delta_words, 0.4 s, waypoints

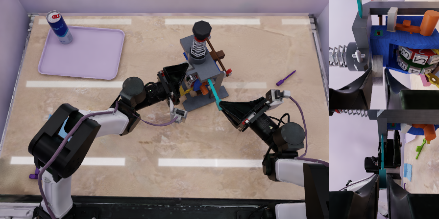R 155 734 307, -65 -5 76, -1 100 5, 11. L 47 748 428, 92 0 40, 0 100 -1, 16. Camera 907, -2 93 37, 100 2 0

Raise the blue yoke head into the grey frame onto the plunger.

R right 9 down 19 near 20 tipnear 4 ccw 2 tipright 2 close 11 L right 7 up 1 near 8 cw 2 tipright 1 close 16
